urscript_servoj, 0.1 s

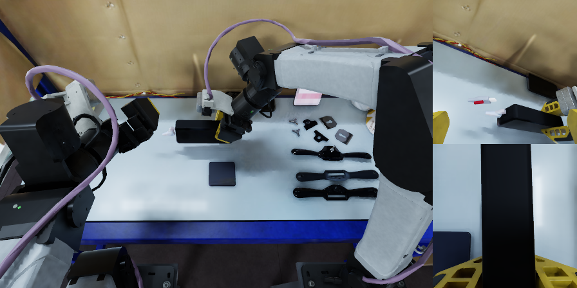R joints 28 113 82 -44 -30 -60, 332 35 72, -4 54 -84, 100 3 -2, 28. L joints 7 36 27 -15 18 -27, 274 213 198, 90 -20 -38, 4 -85 53, 94. Camera -20 46 562, 54 -1 -84, -1 -100 0
servoj([0.4833, 1.9651, 1.4229, -0.7709, -0.5193, -1.0426]) # right
rq_move(178) # right
servoj([0.1263, 0.6342, 0.4773, -0.2606, 0.3154, -0.4769]) # left
rq_move(1) # left

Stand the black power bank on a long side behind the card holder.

servoj([0.4786, 1.9628, 1.4033, -0.7669, -0.4572, -1.0258]) # right
rq_move(218) # right
rq_move(0) # left
